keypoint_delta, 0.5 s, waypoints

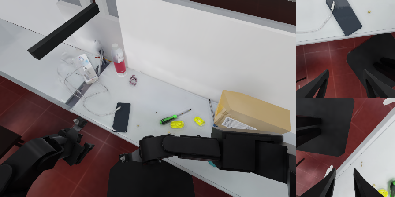R 10 584 60, 0 100 0, -17 0 99, 30. L -230 510 101, 24 90 35, 83 1 -56, 61. Base. Camera 654, 1 87 49, 100 -1 0

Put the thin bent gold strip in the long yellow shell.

R502499500496501505498501496 L500500500497500503504500498 B522488510
